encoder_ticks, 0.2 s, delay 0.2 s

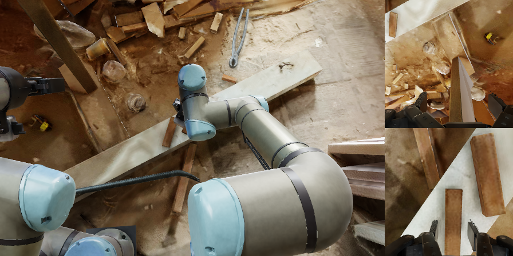R joints 96 -78 125 -138 -92 38, 436 -61 110, 0 -3 -100, 52 85 -2, 45. L joints 73 -126 111 -104 -82 -15, 381 293 512, 50 0 -87, -1 100 0, 87. Camera 75 -1 1067, 32 -6 -95, -7 -100 4
3138,1164,3475,478,1002,2477,45,2879,614,3312,861,1116,1882,87

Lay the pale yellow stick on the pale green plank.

3127,1188,3388,531,1000,2477,45,2879,614,3312,861,1116,1882,87
